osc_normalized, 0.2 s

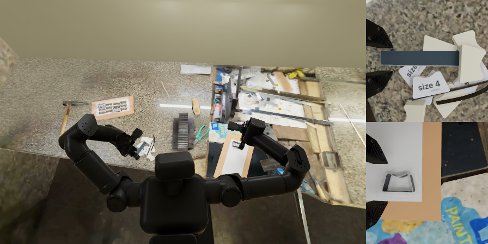R 352 -430 67, 0 0 -100, 92 -40 0, 62. L 304 289 23, -1 0 -100, -55 -83 1, 39. Camera -127 -50 1289, 48 0 -88, -3 -100 -2

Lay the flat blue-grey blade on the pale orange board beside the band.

[0.000, 0.000, 0.000, 0.000, 0.000, 0.000, -0.21, 0.000, 0.001, -0.014, 0.000, 0.000, 0.000, 0.36]
